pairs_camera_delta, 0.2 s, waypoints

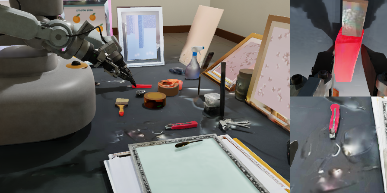R -62 -74 1053, 77 45 45, 31 36 -88, 92. L -61 -70 1712, 53 78 33, -3 -38 93, 25. Camera 600, 0 -93 -38

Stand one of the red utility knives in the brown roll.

L: position x=+0 y=-2 z=+0 rotation rx=+0.1 ry=+0.0 rz=-0.1 grip=-25
